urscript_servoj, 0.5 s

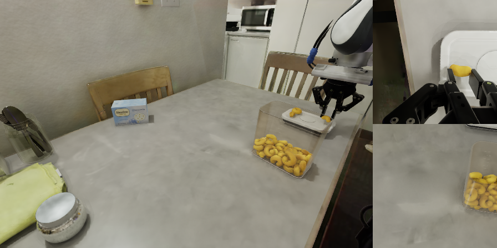R joints -17 17 -18 -137 10 153 50, 395 -298 68, -2 0 -100, 99 -11 -2, 25. Camera 350 437 374, 60 -61 -51, -72 -70 -2
servoj([-0.3053, 0.3005, -0.3097, -2.3947, 0.1818, 2.6659, 0.8782])
rq_move(181)

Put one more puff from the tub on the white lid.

servoj([-0.3407, 0.3511, -0.2744, -2.3635, 0.2325, 2.6989, 0.8217])
rq_move(180)
